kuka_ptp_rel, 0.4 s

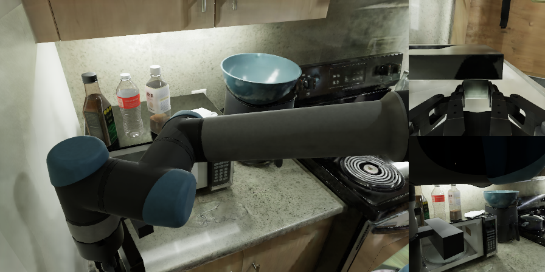R joints -133 -74 87 -105 -89 134, 318 537 241, 0 3 -100, -100 -5 0, 29. Camera -12 520 748, 73 -41 -55, -49 -87 0

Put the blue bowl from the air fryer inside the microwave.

PTP_REL {A1 -0.06, A2 -1.00, A3 -3.48, A4 4.16, A5 0.17, A6 0.29}
GRIP(52.5)
